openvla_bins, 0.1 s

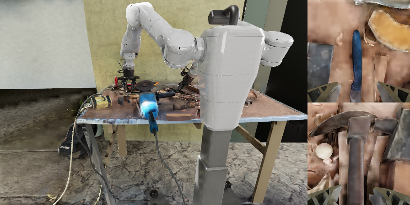R 216 -107 1344, -46 60 65, 67 -25 70, 35. L -179 -89 1197, -6 87 48, 94 -11 32, 37. Camera 402, 0 -94 -33

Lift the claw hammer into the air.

126 131 131 128 128 128 111 128 128 128 128 128 128 123
